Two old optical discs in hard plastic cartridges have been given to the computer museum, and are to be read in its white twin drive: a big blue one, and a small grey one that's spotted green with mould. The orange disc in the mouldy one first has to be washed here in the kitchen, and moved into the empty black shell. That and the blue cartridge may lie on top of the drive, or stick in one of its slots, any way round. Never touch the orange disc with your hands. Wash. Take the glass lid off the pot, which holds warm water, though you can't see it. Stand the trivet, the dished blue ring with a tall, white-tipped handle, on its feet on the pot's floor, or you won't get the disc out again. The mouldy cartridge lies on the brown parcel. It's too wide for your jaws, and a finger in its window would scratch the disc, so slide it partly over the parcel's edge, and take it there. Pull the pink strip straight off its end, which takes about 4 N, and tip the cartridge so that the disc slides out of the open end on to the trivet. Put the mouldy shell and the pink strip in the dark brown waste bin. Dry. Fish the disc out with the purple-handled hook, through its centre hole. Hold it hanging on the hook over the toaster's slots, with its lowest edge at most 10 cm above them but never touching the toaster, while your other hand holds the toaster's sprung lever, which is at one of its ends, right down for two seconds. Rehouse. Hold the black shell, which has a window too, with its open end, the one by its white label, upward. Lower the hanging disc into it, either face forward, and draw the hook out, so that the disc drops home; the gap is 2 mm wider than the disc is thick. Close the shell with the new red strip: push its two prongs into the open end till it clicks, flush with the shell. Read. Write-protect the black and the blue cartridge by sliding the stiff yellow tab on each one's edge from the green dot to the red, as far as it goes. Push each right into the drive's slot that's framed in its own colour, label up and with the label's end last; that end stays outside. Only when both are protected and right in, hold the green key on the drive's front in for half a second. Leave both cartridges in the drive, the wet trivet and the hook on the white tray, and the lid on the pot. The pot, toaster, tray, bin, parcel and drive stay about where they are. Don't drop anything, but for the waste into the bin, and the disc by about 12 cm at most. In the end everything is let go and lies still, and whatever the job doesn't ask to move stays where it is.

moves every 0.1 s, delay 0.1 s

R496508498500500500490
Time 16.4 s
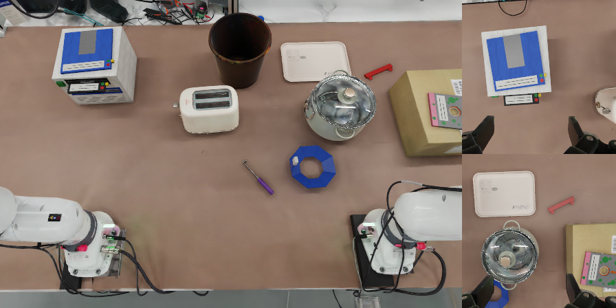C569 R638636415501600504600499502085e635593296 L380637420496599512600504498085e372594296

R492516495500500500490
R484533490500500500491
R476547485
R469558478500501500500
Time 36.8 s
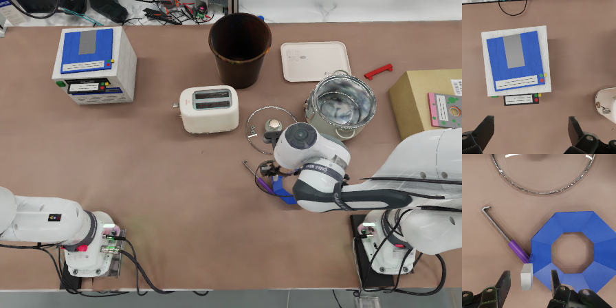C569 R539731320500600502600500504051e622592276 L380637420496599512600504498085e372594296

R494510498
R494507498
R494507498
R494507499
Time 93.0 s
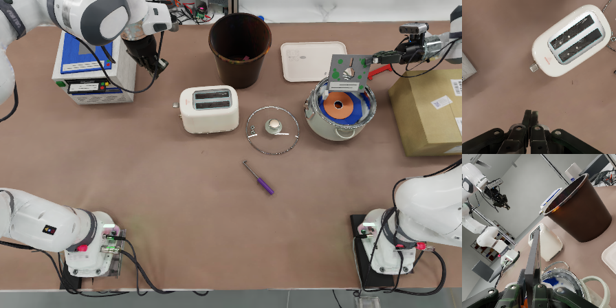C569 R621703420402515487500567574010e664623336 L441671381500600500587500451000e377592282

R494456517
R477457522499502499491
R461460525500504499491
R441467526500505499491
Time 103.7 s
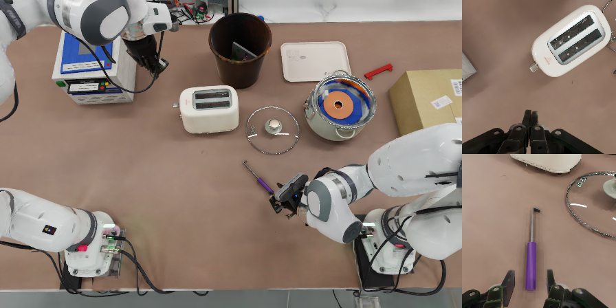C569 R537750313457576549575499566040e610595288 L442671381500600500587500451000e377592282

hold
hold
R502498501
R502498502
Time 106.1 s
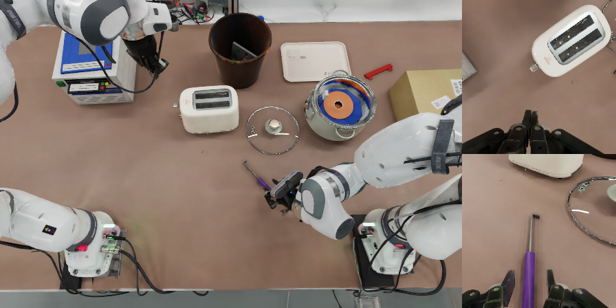C569 R534753319456573552575499566040e605598296 L442671381500600500587500451000e377592282

R490521500496500498500
R491516498497499498500
R492512497498499498500
R493511497
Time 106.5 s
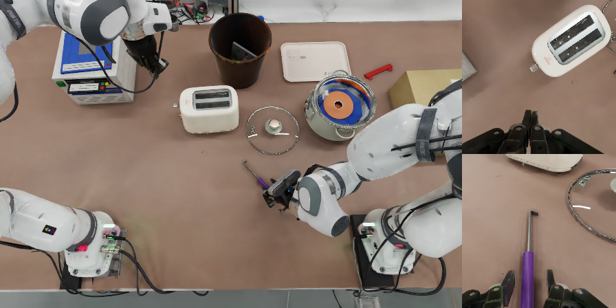C569 R533757320456574551576500565040e603601301 L442671381500600500587500451000e377592282

R493510498
R494511498498499498500
R497511499498500498500
R500509499
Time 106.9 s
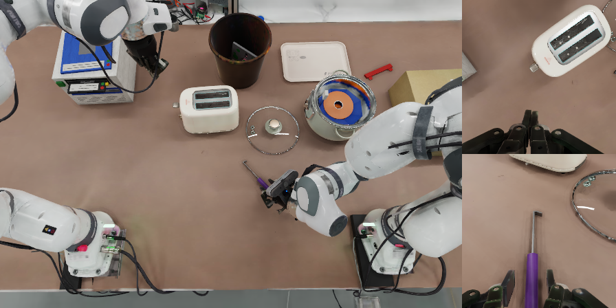C569 R531757319456574550575500566040e602602303 L442671381500600500587500451000e377592282

R501506499
R501501498
R500498499
R500496500
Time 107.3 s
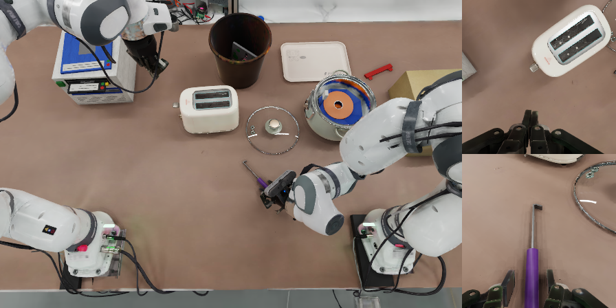C569 R531760319457576549576500565040e601604306 L442671381500600500587500451000e377592282

R501495501
R501495501
R501496501
R501496501
R501496501
R501496501
R501496501
R501496500
R502498499
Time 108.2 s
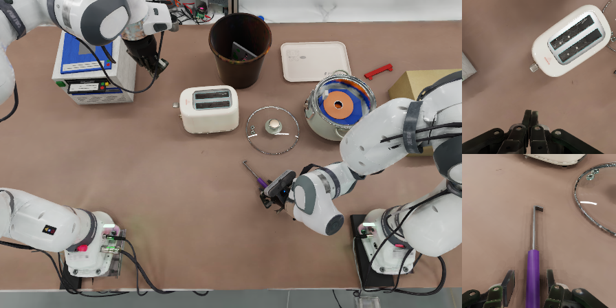C569 R531760319457575549576500566040e601604306 L442671381500600500587500451000e377592282

R503499498
R503500498
R503500498
R502500498
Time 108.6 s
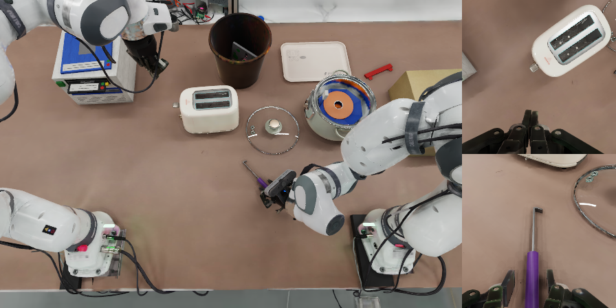C569 R531759319457575550575500566040e601603305 L442671381500600500587500451000e377592282

hold
hold
hold
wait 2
R500501500499501500460
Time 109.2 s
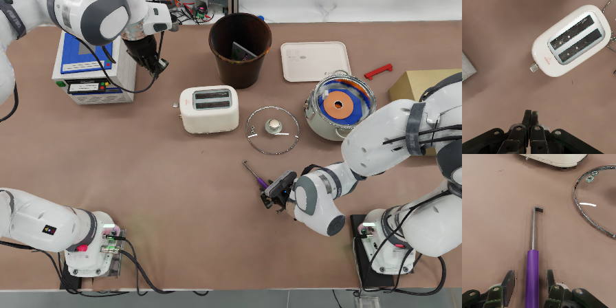C569 R531759319457575550575500566040e601603305 L442671381500600500587500451000e377592282

R500501500499501500460
R500500500499501500462
R500500501500501500478
R500500501500501500485
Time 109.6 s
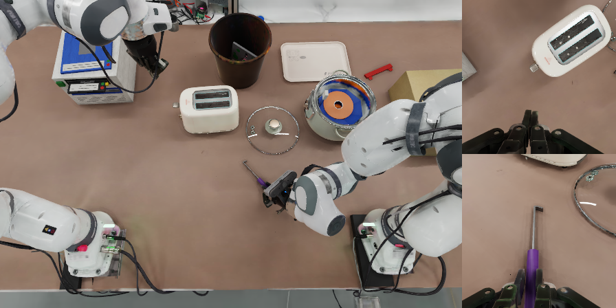C569 R531759319457575549575500566016e601603305 L441671381500600500587500451000e377592282

R500500501500500500485
R499500501500500500485
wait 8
R499489500
R499478500
R502464507502507500490
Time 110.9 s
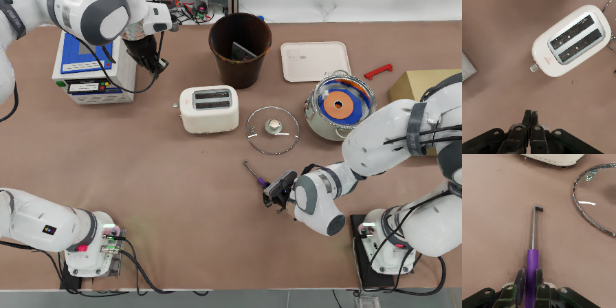C569 R531759319457576549576501565016e602602304 L441671381500600500587500451000e377592282

R505452515504513499490
R509450523507521499490
R513452527509526498490
R521455532509531497490
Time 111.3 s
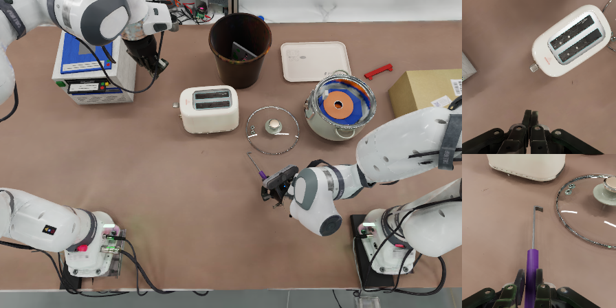C569 R531747323467576556586500550016e608597294 L441671381500600500587500451000e377592282

R527458536509534495490
R533457539507537493490
R534456541504538493490
R534453542500538493490
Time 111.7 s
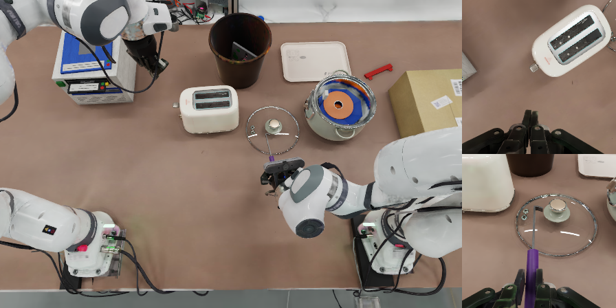C569 R538734332493573568599497513016e615593283 L441671381500600500587500451000e377592282

R536452543498538493490
R541451545493538493490
R545452546489538494490
R549453546484537497490
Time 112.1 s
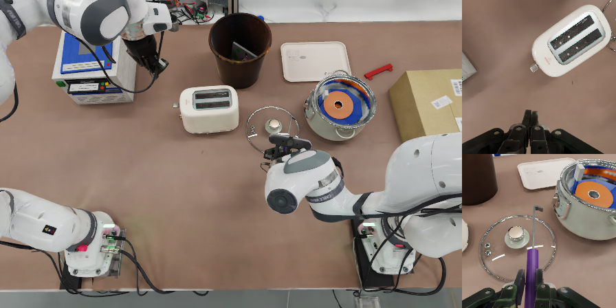C569 R547718343523575562596495471016e620592277 L441671381500600500587500451000e377592282

R552454545481536499490
R554457543478534503490
R555459541476532506490
R555463539474529510490
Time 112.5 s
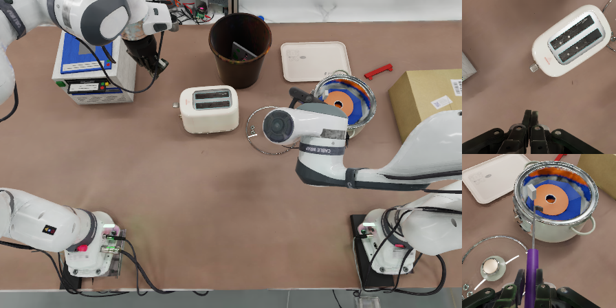C569 R559702356537585536578492438016e625591275 L441671381500600500587500451000e377592282

R555466537473526513490
R554472535472524517490
R553476534473522520490
R552482533474521524490
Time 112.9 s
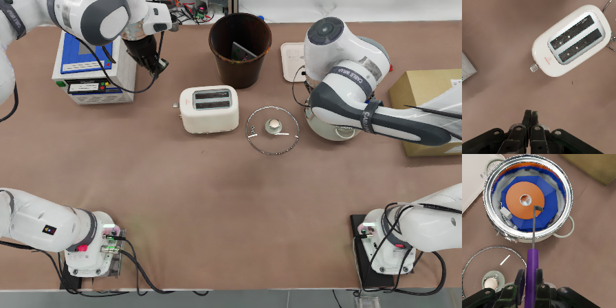C569 R573689368525597505559489420016e630591275 L441671381500600500587500451000e377592282

R550486532476519526490
R548492531478518528490
R545497532480517530490
R542504533483517531490
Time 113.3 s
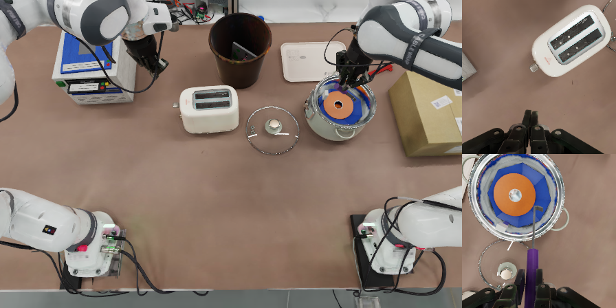C569 R587680378491599485543490410016e634590278 L441671381500600500587500451000e377592282

R541510536486518532490
R540517537490518532490
R539522537493519532490
R536531535497519529490
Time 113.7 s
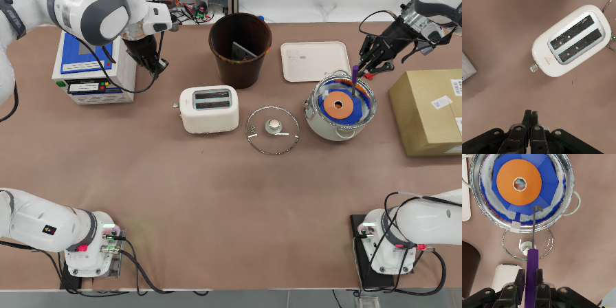C569 R598677389453587485525497403016e637591283 L441671381500600500587500451000e377592282

R534540532499519527490
R525557522499514519490
R518569513499509512490
R509572504498503506490
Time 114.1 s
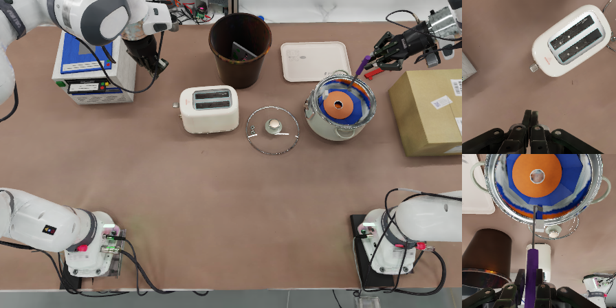C569 R607683399429570499505503400016e639591289 L441671381500600500587500451000e377592282

R504570500497500502490
R503558498497498501490
R503548498497498500490
R502535497497498500490
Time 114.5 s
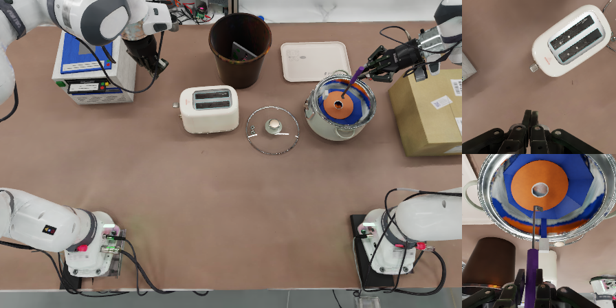C569 R608697400427568501502504400016e638593296 L441671381500600500587500451000e377592282

R502527497497498500490
R502522496498498501490
R502520496498498501490
R503520496498498501490
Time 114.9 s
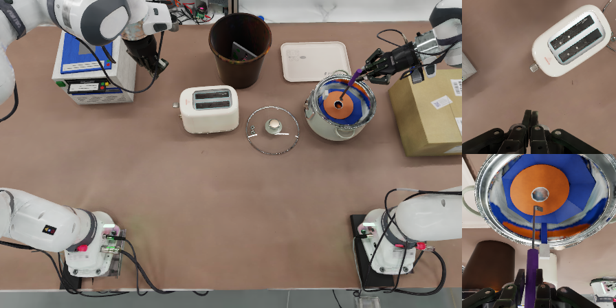C569 R608700401427568501502503400016e638593299 L441671381500600500587500451000e377592282

R503520496498498500490
R503519496498498500490
R503514498
R502508499
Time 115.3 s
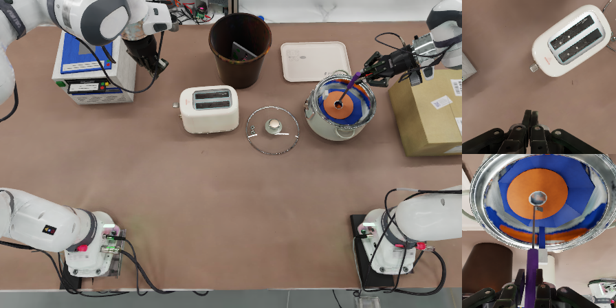C569 R608704400427568499503502400016e638594300 L441671381500600500587500451000e377592282

hold
R500496501
R499494502
R499494502
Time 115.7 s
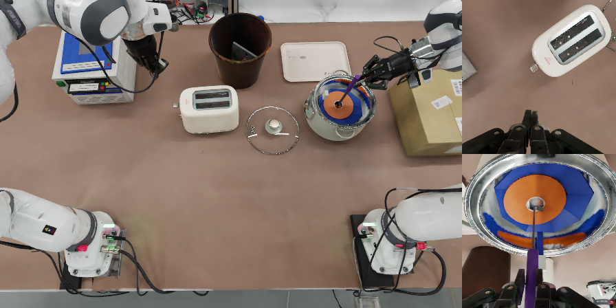C569 R609706399427568498504501400016e638594302 L441671381500600500587500451000e377592282

R499495501
R500496500
R500497498
R500497498
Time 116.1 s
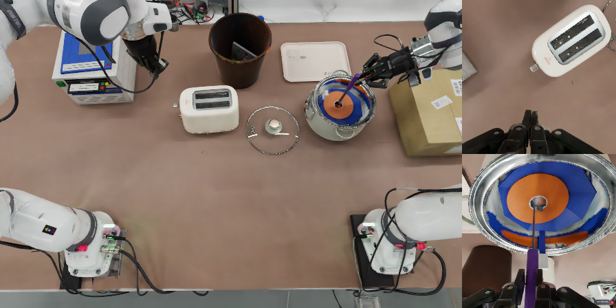C569 R609706400427568499504502400016e638594302 L441671381500600500587500451000e377592282

R500498497
R500498497
R500498497
R500498498
R500499498
hold
R500501498
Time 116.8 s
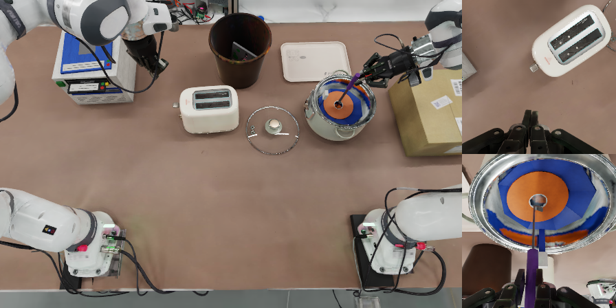C569 R609705400427568498504502400016e638594302 L441671381500600500587500451000e377592282

R501501498
R501501498
R501505500
R501508501499500501490
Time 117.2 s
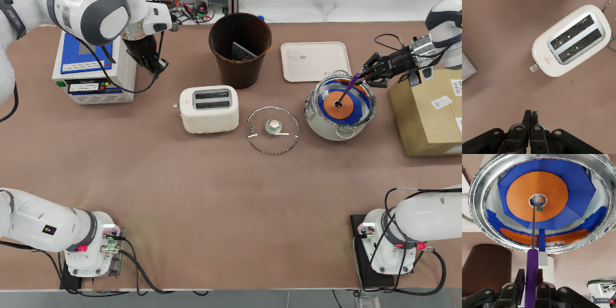C569 R609705400427568498504502400016e638594302 L441671381500600500587500451000e377592282

R501511501
R501514502
R501516503
R501518504
R500519505
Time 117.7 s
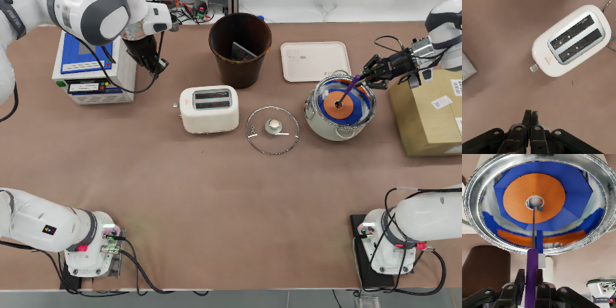C569 R609706399426568498503500400016e638594302 L441671381500600500587500451000e377592282

R500519506
R500519507
R501519507
R501517507
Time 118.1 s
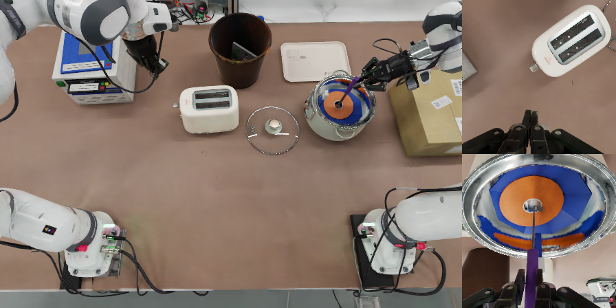C569 R609709399426567497503499400016e638595304 L441671381500600500587500451000e377592282

R501515508
R501513508503500499490
R502511508503500499490
R501511508503499499490
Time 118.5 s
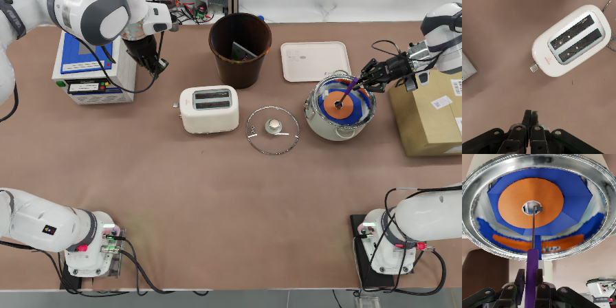C569 R609710398426567497503498400016e637595305 L441671381500600500587500451000e377592282

R501510507503499499490
R500510506
R500508505
R499505504
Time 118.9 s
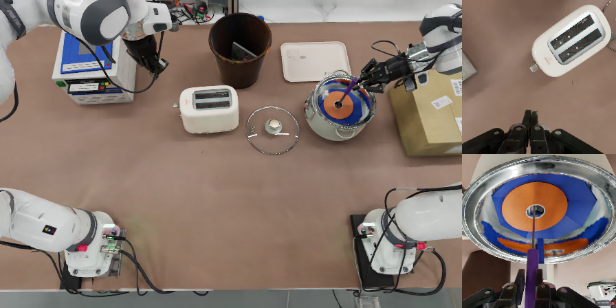C569 R609712400426568498503501400016e637596306 L441671381500600500587500451000e377592282

R499501503
R499498503
R500496503
R500497502
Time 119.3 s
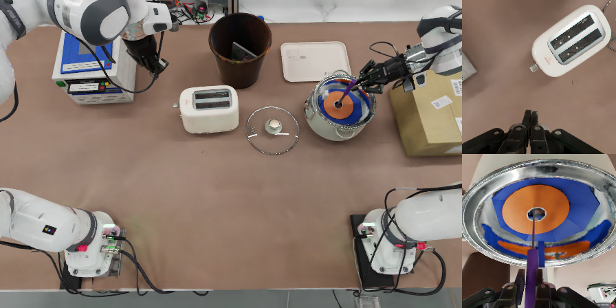C569 R609713400427568498504501400015e637596307 L441671381500600500587500451000e377592282

R500498501
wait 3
R500500495
R500500492
R500501488
R500501485
R500502482
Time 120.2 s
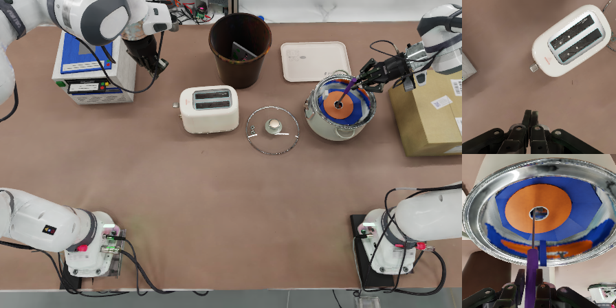C569 R609713400427568498504501400015e637596307 L441671381500600500587500451000e377592282

R500501480
R500499479
R501498479
R501493482
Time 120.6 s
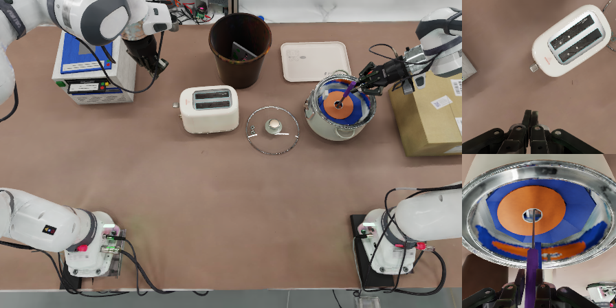C569 R609715398426568497504500400015e637596307 L441671381500600500587500451000e377592282

R502489484
R502485486
R503483486
R503480485
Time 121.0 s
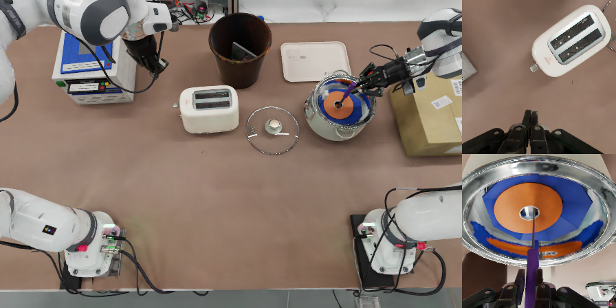C569 R608713397426567497504500400016e637595305 L441671381500600500587500451000e377592282

R503478485
R504475484
R504472483
R504471483
